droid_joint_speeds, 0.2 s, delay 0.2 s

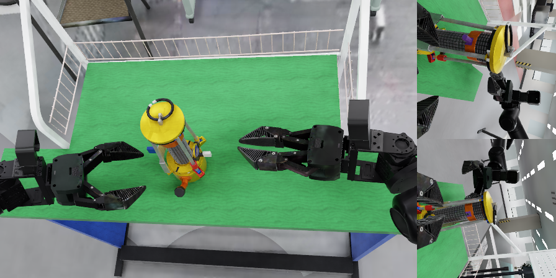R joints -53 -64 94 -87 -76 -26 54, 429 -125 198, 11 99 -11, 98 -13 -17, 14. L joints -6 62 -37 -118 53 11 -32, 381 55 177, 25 -93 -28, -92 -31 22, 74. Camera 160 -200 874, 38 19 -91, 10 -98 -16

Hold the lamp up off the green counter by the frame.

[0.14, 0.02, -0.22, 0.02, 0.08, 0.09, 0.02, 0.85, -0.35, -0.19, -0.05, 0.31, -0.26, -0.09, -0.44, 0.20]
